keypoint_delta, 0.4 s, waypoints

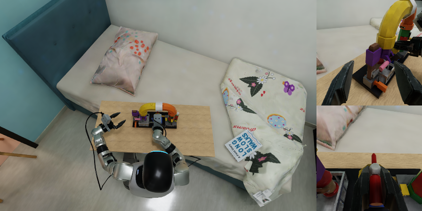R 16 1031 495, 2 25 97, 100 0 -2, 15. L -208 962 447, 78 0 62, 62 0 -78, 60. Camera 1226, 2 87 48, 100 -2 0

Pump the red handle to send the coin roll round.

R501507498515512496485511497 L501500500497500503502498496
